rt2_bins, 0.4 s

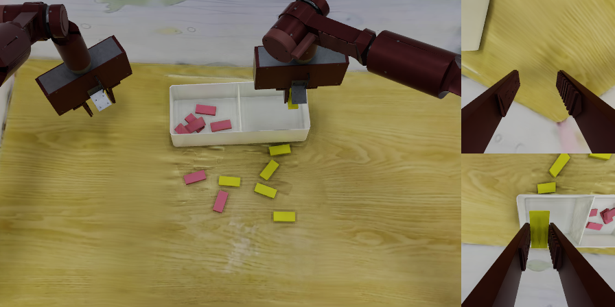R 569 -120 142, 0 0 -100, -9 100 0, 19. L 552 272 112, 0 1 -100, -59 80 0, 45. Camera 67 -14 1143, 35 1 -94, 3 -100 0

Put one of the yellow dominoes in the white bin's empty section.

0 128 128 114 128 128 128 221 128 128 128 128 128 128 131
